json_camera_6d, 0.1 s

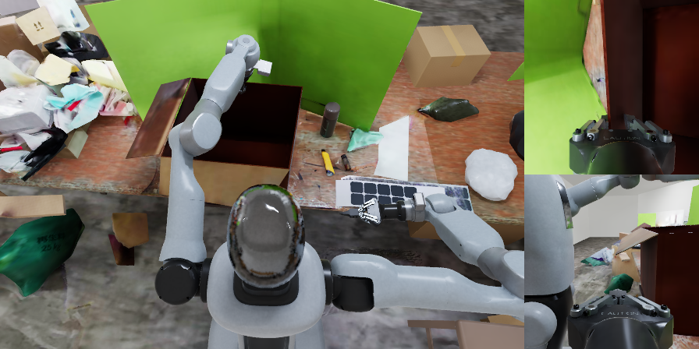R 266 130 1027, -97 7 21, 5 -86 51, 0. L -85 -345 1261, -11 13 99, -17 97 -15, 25. Camera 1913, -1 -51 -86
{"right": {"position": [0.266, 0.130, 1.027], "rotation": [-0.219, -0.509, -0.832, 0.049, -0.858, 0.512], "gripper": 0.000}, "left": {"position": [-0.085, -0.345, 1.261], "rotation": [0.980, 0.183, 0.082, -0.170, 0.974, -0.147], "gripper": 0.025}}

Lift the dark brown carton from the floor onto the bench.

{"right": {"position": [0.266, 0.130, 1.027], "rotation": [-0.219, -0.511, -0.831, 0.048, -0.856, 0.514], "gripper": 0.001}, "left": {"position": [-0.082, -0.343, 1.273], "rotation": [0.980, 0.183, 0.079, -0.169, 0.974, -0.151], "gripper": 0.000}}
